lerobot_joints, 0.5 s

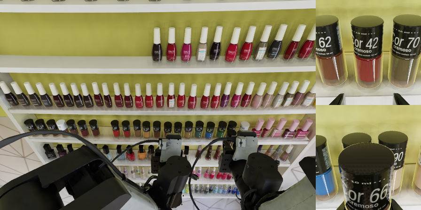R joints 5 107 23 73 5 1, 421 -226 42, 99 0 -17, 0 -100 0, 27. L joints -48 124 54 56 -47 -10, 422 -31 28, 99 0 -17, 0 -100 -1, 34. Camera 50 -14 505, 77 3 -63, 3 -100 -1
{"right_j1.pos": 4.9, "right_j2.pos": 106.8, "right_j3.pos": 23.2, "right_j4.pos": 73.5, "right_j5.pos": 5.0, "right_j6.pos": 0.7, "right_grip.pos": 28, "left_j1.pos": -47.8, "left_j2.pos": 124.4, "left_j3.pos": 54.1, "left_j4.pos": 55.9, "left_j5.pos": -47.0, "left_j6.pos": -10.0, "left_grip.pos": 34}

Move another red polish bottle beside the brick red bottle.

{"right_j1.pos": 4.9, "right_j2.pos": 106.8, "right_j3.pos": 23.2, "right_j4.pos": 73.5, "right_j5.pos": 5.0, "right_j6.pos": 0.7, "right_grip.pos": 18, "left_j1.pos": -46.3, "left_j2.pos": 125.9, "left_j3.pos": 56.4, "left_j4.pos": 55.5, "left_j5.pos": -45.1, "left_j6.pos": -9.4, "left_grip.pos": 33}
